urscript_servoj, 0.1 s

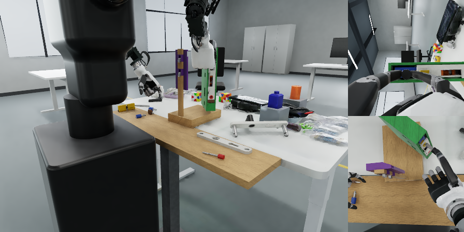R joints 98 -50 -20 120 121 -17 29, 420 -131 304, 89 46 -5, -5 -3 -100, 13, tips -3 119 202, -4 153 207, -13 120 143, -34 125 145, -52 130 146. L joints -55 53 2 -108 45 2 26, 284 144 122, -35 -67 -65, 90 -5 -43, 93, tips 10 78 206, 12 190 214, 20 120 144, 41 126 145, 59 131 145. Camera -231 -769 348, 55 78 -30, 81 -58 -1
servoj([1.7090, -0.8643, -0.3518, 2.0987, 2.1138, -0.3010, 0.5018]) # right
rq_move(223) # right
set_thumb([-0.003, 0.119, 0.202]) # right
set_index([-0.004, 0.153, 0.207]) # right
set_middle([-0.013, 0.120, 0.143]) # right
set_ring([-0.034, 0.125, 0.145]) # right
set_little([-0.052, 0.130, 0.146]) # right
servoj([-0.9610, 0.9211, 0.0335, -1.8855, 0.7915, 0.0366, 0.4556]) # left
rq_move(29) # left
set_thumb([0.010, 0.078, 0.206]) # left
set_index([0.012, 0.190, 0.214]) # left
set_middle([0.020, 0.120, 0.144]) # left
set_ring([0.041, 0.126, 0.145]) # left
set_little([0.059, 0.131, 0.145]) # left

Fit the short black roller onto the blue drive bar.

servoj([1.7394, -0.8649, -0.3607, 2.0989, 2.1174, -0.2843, 0.4919]) # right
rq_move(255) # right
rq_move(20) # left
